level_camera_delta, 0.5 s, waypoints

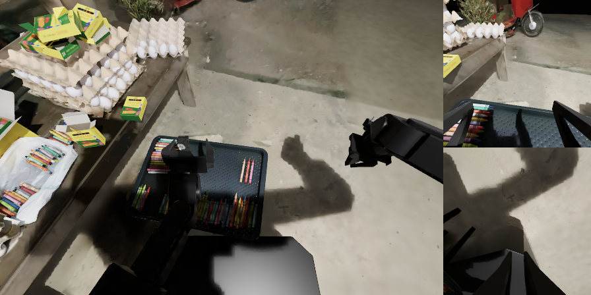R 402 544 264, -6 100 -4, 93 4 -37, 14. L -89 509 312, -3 24 97, 100 0 3, 94. Base. Camera 596, 1 86 50, 100 -1 0

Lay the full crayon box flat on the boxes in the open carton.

R500500500500500500499 L500500500500500500501 B500490497
